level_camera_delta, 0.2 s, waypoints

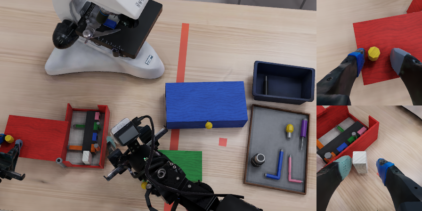R -90 834 242, -54 56 63, 76 0 65, 38. L -328 826 227, 28 57 77, 94 -2 -33, 33. Camera 890, 0 94 35, 100 0 0

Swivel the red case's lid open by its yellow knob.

R499500499499500501499 L498499501500499501501
